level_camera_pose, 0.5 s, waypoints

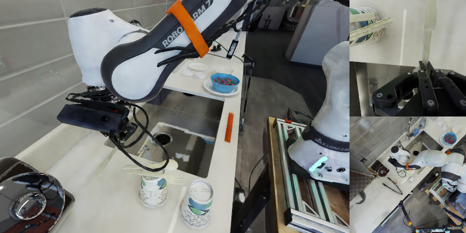R -149 387 361, 1 100 1, -97 1 24, 9. Camera 500, 3 61 79, 100 -5 0
R463597340501600501403501524009

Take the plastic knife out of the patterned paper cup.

R459613344500600500409500541000
